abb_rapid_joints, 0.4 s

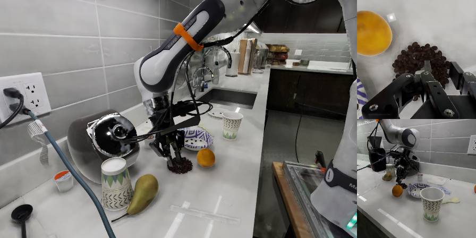R joints -11 25 7 -114 8 115 24, 494 9 35, -39 22 -89, 52 85 -1, 33. Camera 360 492 404, 23 -89 -40, -96 -26 2
MoveAbsJ [-11.0,25.2,7.2,-114.4,8.4,115.4,23.7], vmax, fine, tool0;
g_MoveTo 32.5;

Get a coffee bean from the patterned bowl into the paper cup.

MoveAbsJ [-10.9,26.0,7.2,-116.1,8.0,119.1,23.2], vmax, fine, tool0;
g_MoveTo 32.8;
